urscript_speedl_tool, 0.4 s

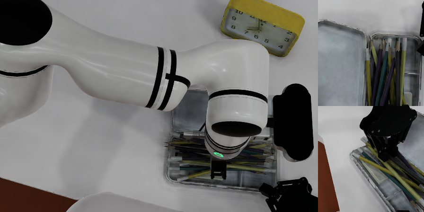R 190 727 95, -59 67 45, 60 0 80, 0. L 99 697 146, 7 100 0, -4 0 -100, 14. Camera 752, 0 94 33, 100 0 0

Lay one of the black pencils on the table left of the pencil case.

speedl(in_tool([0.000, 0.000, 0.000, 0.00, 0.00, 0.00]), a=5) # right
rq_move(255) # right
speedl(in_tool([-0.001, 0.000, -0.001, 0.00, 0.00, 0.00]), a=5) # left
rq_move(221) # left
